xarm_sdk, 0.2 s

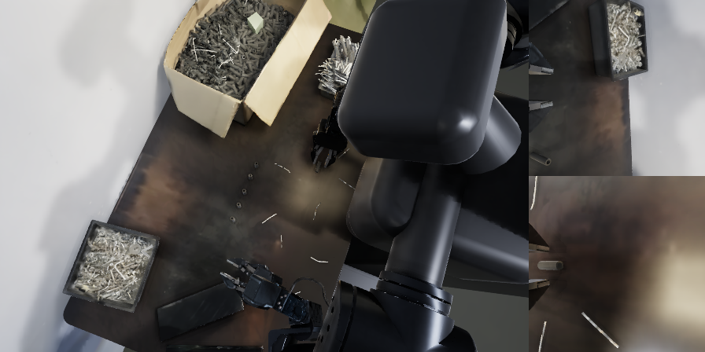R 115 -126 38, -1 43 -91, -100 -4 -1, 27. L 230 239 122, 87 -8 -49, -9 -100 0, 26. Camera 162 197 953, 9 -23 -97, -93 -36 0
right.set_servo_cartesian([115.4, -126.0, 38.3, -179.6, 25.2, -87.6])
right.set_gripper_position(213)
left.set_servo_cartesian([230.1, 239.2, 121.8, -179.5, -60.7, -5.8])
left.set_gripper_position(208)

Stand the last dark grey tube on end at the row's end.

right.set_servo_cartesian([114.8, -125.6, 34.6, -179.8, 25.2, -88.2])
right.set_gripper_position(218)
left.set_servo_cartesian([230.0, 239.3, 121.8, -179.6, -60.7, -5.7])
left.set_gripper_position(214)
